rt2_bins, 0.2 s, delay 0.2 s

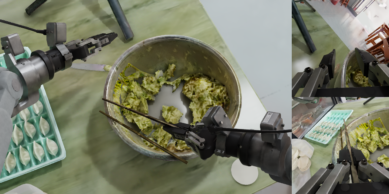R 414 -70 180, 57 69 -44, 63 -72 -29, 6. L 671 -2 169, 40 -85 -35, -51 -52 68, 35. Camera 114 59 1065, 39 -11 -91, -26 -97 0

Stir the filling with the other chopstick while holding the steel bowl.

0 128 128 128 128 128 128 255 128 128 128 128 128 128 166
